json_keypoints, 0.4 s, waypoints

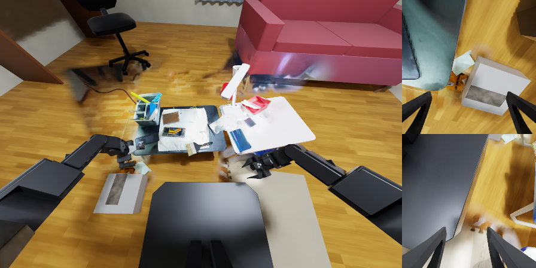R 335 -206 109, -20 61 -76, 95 30 -1, 53. L 425 424 59, 0 1 -100, -94 -33 -1, 99. Base. Camera 218 26 698, 50 0 -87, 0 -100 0
{"right": {"points": [359.0, -279.4, 200.6, 300.3, -216.8, 109.2, 369.4, -194.7, 108.7]}, "left": {"points": [424.5, 422.8, 178.8, 368.7, 404.1, 58.4, 481.4, 443.4, 59.3]}, "base": [0.0, 0.0, 0.000]}

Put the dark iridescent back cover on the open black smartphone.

{"right": {"points": [359.1, -279.4, 200.5, 299.9, -216.9, 109.2, 369.7, -194.6, 108.6]}, "left": {"points": [424.3, 422.6, 178.8, 368.6, 404.1, 58.3, 481.4, 443.2, 59.3]}, "base": [19.6, -4.0, 0.000]}
